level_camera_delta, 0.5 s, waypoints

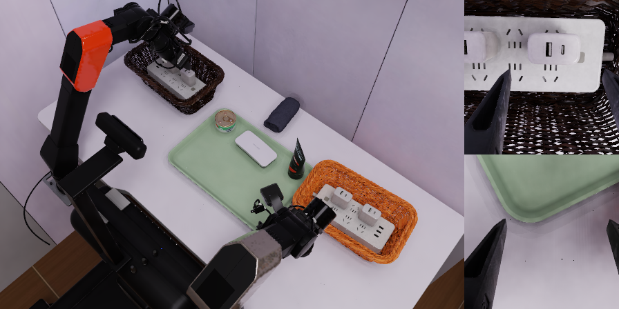R 102 1005 465, -16 74 66, 93 -12 36, 70. L -158 976 971, 30 89 34, 74 1 -68, 63. Camera 1115, 0 84 55, 100 0 0

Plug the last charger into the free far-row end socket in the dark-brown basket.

R500500500502500501501 L484459483510501490501
